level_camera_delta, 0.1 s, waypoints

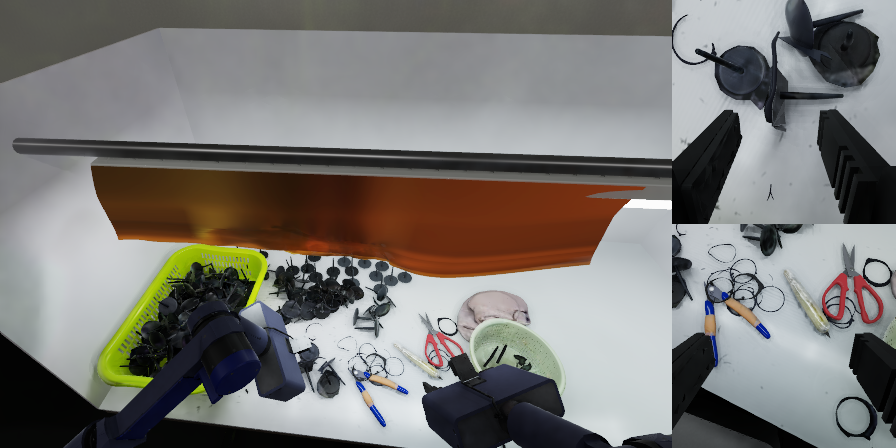R 179 540 229, -20 77 61, 95 0 32, 59. L -83 618 302, 28 92 26, 40 14 -91, 33. Base. Camera 698, 0 65 76, 100 0 0

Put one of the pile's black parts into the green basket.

R500500500500502499499 L500515505500500500501
